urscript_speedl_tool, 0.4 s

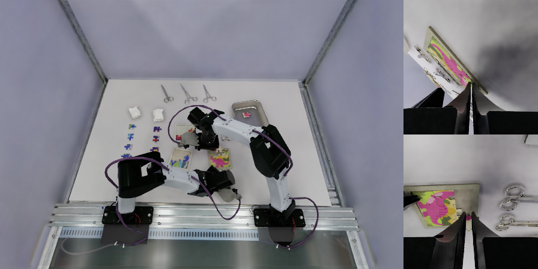R 45 896 465, -11 99 4, -10 -6 99, 6. L 54 928 380, 34 74 58, -58 65 -49, 0. Camera 942, 0 86 52, 100 0 0

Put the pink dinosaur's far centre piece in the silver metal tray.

speedl(in_tool([0.001, 0.001, 0.004, 0.02, 0.00, 0.00]), a=5) # right
rq_move(255) # right
speedl(in_tool([0.000, 0.000, 0.000, 0.00, 0.00, 0.00]), a=5) # left
rq_move(255) # left
